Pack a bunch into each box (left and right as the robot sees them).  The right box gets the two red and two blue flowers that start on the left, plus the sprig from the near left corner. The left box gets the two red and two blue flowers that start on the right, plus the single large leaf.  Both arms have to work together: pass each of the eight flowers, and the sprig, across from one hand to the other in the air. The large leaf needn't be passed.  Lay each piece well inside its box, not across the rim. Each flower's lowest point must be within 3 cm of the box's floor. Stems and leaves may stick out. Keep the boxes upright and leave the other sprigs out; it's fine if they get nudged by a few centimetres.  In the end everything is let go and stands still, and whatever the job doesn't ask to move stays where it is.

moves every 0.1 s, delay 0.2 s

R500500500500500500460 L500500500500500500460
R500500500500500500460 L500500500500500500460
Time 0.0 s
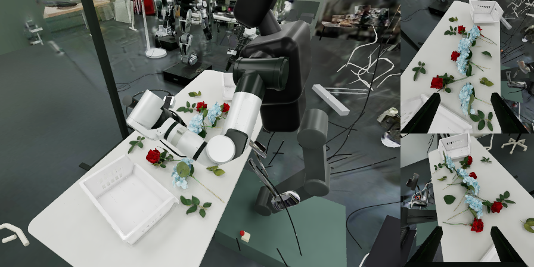C541 R549639558458574447433514573088e624610553 L471637420522574564597491476088e514610357

R500500500500500500460 L500500500500500500468
R500500500500500500476 L500500500500500500487
R500500500500500500488 L500500500500500500495
hold
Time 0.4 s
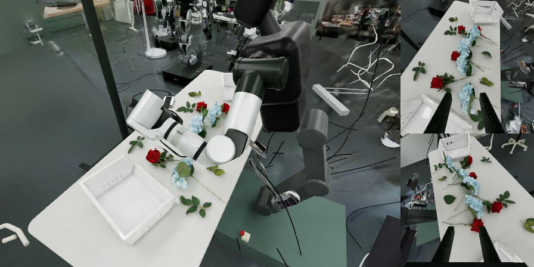C541 R549639558458574447433514573039e624610553 L471637420522574564597491476046e514610357

hold
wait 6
L500506497498499500500e502500498
L500522490493495500500e508499494
L501543478487490499500e517497488
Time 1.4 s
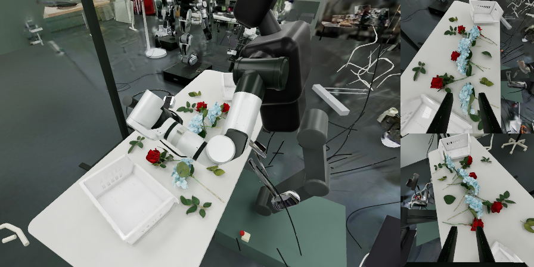C541 R549639558458574447433514573032e624610553 L471638419522574564597491477043e515610356

L506560465481487499500e525494483
L514570451477487501500e531490479
L524573440475489502500e536486478
L534570432475491502500e537482478
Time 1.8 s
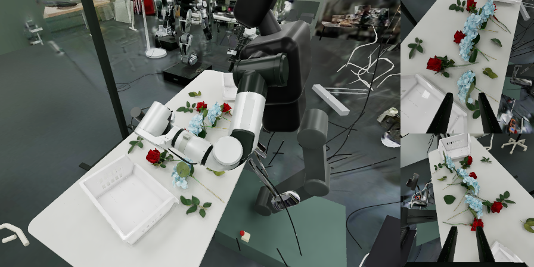C541 R549639558458574447433514573032e624610553 L471657409512586550599489494043e522608352

L542560431476495503500e537478480
L548548434478499503500e535476483
L549536443483502503500e531476486
L546525454487504502500e526477489
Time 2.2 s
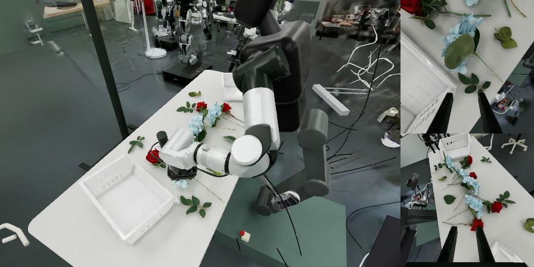C541 R549639558458574447433514573032e624610553 L484683382503598518600496509043e536601344

L538516467491504501500e518481493
L524508482495502500500e510488496
L511502493e504495498
L502500499
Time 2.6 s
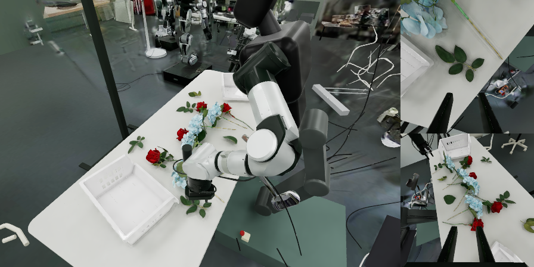C541 R549639558458574447433514573032e624610553 L500693365500600501600500505043e546593340

hold
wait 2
L499506499e499504501
L497524497e497517506
L496543497e495531512
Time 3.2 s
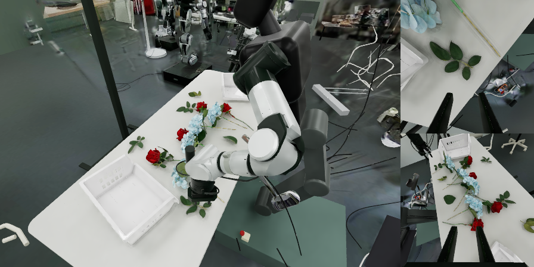C541 R549639558458574447433514573032e624610553 L502693364500600500600500505043e546593340

L499553500e493537517
L501550504500502500500e491533517
L502534504e493523513
L501515503e497510506
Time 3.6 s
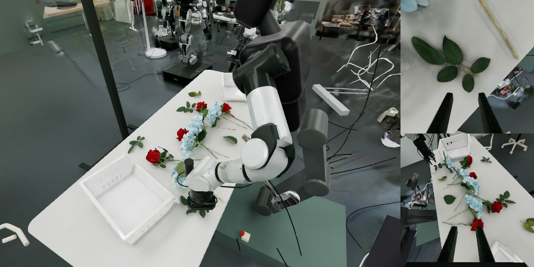C541 R549639558458574447433514573032e624610553 L501710363499600500600501504043e544603344

L500504501
hold
hold
hold
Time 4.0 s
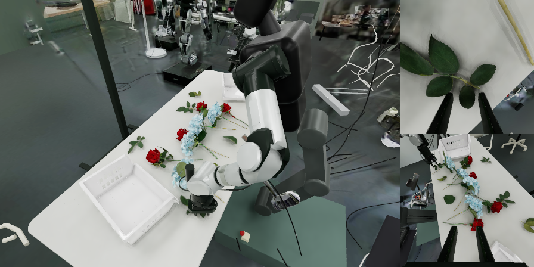C541 R549639558458574447433514573032e624610553 L501716364500600500600500502043e542608347

hold
L500502500
L500502500e487493497
L500502500e484490495
hold
L501501499
L500501499
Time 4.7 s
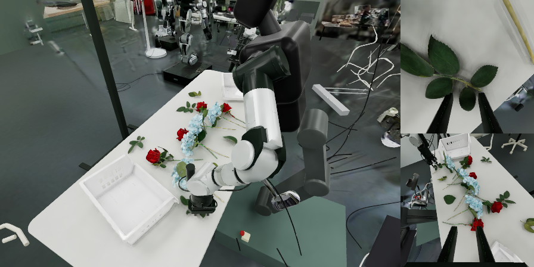C541 R549639558458574447433514573032e624610553 L501717364499600500600501502043e539606346

L500502500e487494498
Le485493498
L500501498
L500502499
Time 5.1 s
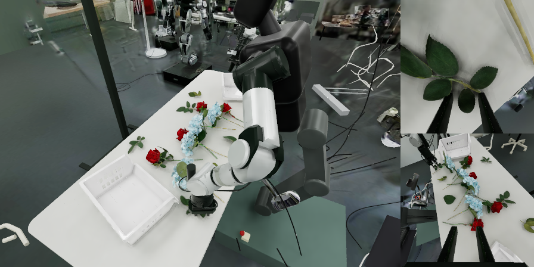C541 R549639558458574447433514573032e624610553 L501717364499600500600501503043e537605346

hold
L499501500e492497500
L500502500e490496500
L500502499
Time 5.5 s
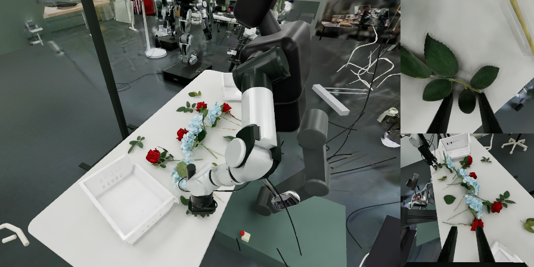C541 R549639558458574447433514573032e624610553 L501718364499600500600501503043e535604345

hold
L499501499
L499501499
L500502500
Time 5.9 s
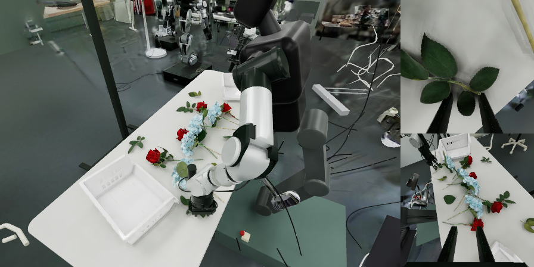C541 R549639558458574447433514573032e624610553 L501719364500600500600500502043e533604345

L500500500
hold
L500499500
L500498500
L501497500
L501498500
hold
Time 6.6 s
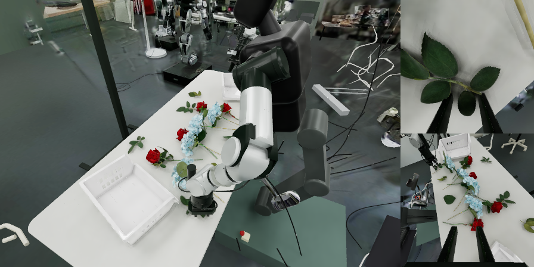C541 R549639558458574447433514573032e624610553 L501718364500600500600500503043e532604345

hold
hold
L500499500500500500460
L500499500500500500460
L500500500500500500472
